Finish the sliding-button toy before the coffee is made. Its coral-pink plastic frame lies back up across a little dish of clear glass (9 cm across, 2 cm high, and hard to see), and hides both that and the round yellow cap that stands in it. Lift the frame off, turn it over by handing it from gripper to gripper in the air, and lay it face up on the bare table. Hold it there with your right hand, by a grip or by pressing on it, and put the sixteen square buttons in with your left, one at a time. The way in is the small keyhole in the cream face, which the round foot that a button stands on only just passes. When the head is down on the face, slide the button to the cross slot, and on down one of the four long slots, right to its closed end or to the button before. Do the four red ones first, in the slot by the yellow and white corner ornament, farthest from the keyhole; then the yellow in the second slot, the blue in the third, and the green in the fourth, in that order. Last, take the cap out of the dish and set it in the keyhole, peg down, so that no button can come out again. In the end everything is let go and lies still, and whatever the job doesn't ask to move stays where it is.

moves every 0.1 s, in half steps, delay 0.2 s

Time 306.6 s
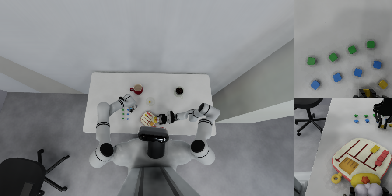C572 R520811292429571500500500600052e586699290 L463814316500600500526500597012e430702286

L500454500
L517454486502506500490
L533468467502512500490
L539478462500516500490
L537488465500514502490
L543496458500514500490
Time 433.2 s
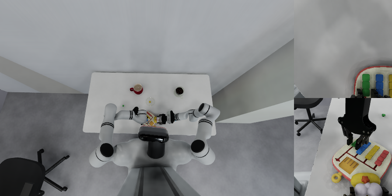C572 R520811293429571500500500600052e586699290 L490809288504600500565498576021e438706285

L448490543500484502507
L438500548500482502500
L440500547500482502500
L440500547500482502500
L440502547500482502500
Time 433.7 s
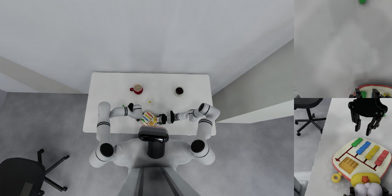C572 R520811293429571500500500600052e586699290 L479804297502600500556499583027e431702286

L464502529500488500500
L464502529500488500500
L455502536500486500500
L438502550500482502500
L464500527500488500500
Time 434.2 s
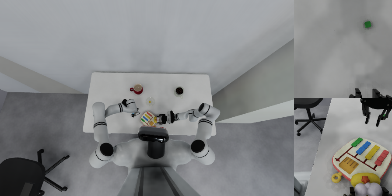C572 R520811293429571500500500600052e586699290 L467805307501600500546499589027e424700285

L464500527500486500500
L459502534500486500500
L450502543500484502500
L464500529500488500500
L472500523500490500500
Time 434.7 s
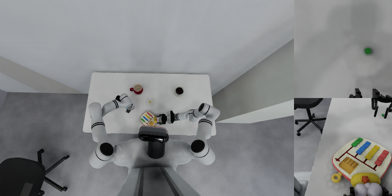C572 R520811293429571500500500600052e586699290 L456805316500600500535500594027e421699284

L476502520500492500500
L479500518500492500500
L485500515
L485500513500496500500
L489500511
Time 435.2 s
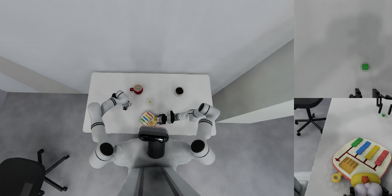C572 R520811293429571500500500600052e586699290 L450806320500600500529500596027e421699284

L493500511500496500500
L491500511
L493500509500496500500
L498500504
hold
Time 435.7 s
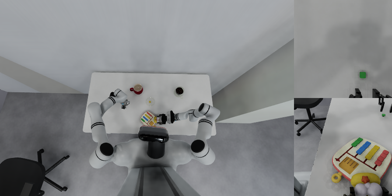C572 R520811293429571500500500600052e586699290 L446806323499600500526500597027e421699284

L504500500
hold
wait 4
L488510503
L478518506
L482514504
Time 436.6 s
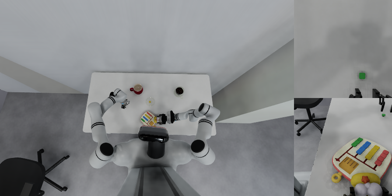C572 R520811293429571500500500600052e586699290 L446806323500600500526500597027e421699284

L490514501
L490518503
L488520501
L492516501
L494514501
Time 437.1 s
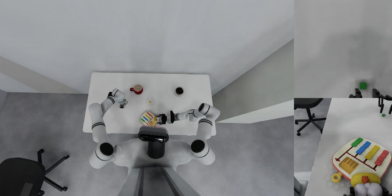C572 R520811293429571500500500600052e586699290 L442810325499600500526500597027e422701283

L498514500
L500514498
L502514496
L500510498
L500504498
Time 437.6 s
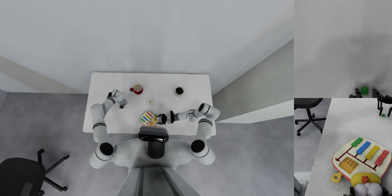C572 R520811293429571500500500600052e586699290 L441813325500600500525500597027e423703283

hold
hold
hold
L498502500500498500480
L498502500500498500480
L498500500500500500489
